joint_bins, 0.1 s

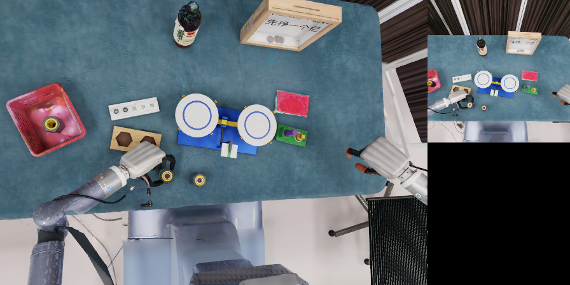R joints 35 -49 -12 -76 -116 67 22, 325 -376 151, -19 18 -97, 72 69 -1, 26, tips -13 97 121, -27 125 139, -29 76 89, -43 78 74, -58 79 61. L joints -14 -100 -57 -49 23 -56 83, 298 170 44, -55 -67 -50, 77 -63 0, 40, tips 7 91 124, 26 125 144, 23 80 76, 40 82 68, 57 81 60. Camera 350 246 894, 5 -25 -97, -3 -97 25

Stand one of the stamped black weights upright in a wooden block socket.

128 128 128 128 128 128 128 79 128 128 128 128 128 128 128 128 128 128 128 128 128 128 128 131 134 128 116 128 133 122 0 128 128 128 128 128 128 128 128 128 128 128 128 128 128 128
